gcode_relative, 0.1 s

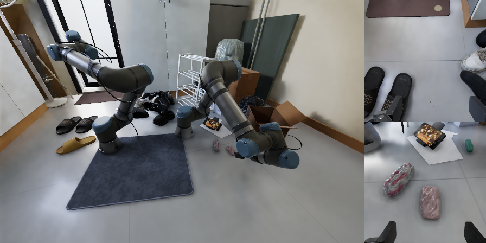R -386 -528 88, 79 -5 -62, -6 -100 0, 88. L 375 345 425, 49 3 -87, 0 -100 -3, 88. Camera -847 3 700, 80 -25 -54, -30 -95 0

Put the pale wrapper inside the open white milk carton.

T1 G91 G1 X8.5 Y-0.9 Z-10.1 A0.0 B0.0 C-0.3 S87.6
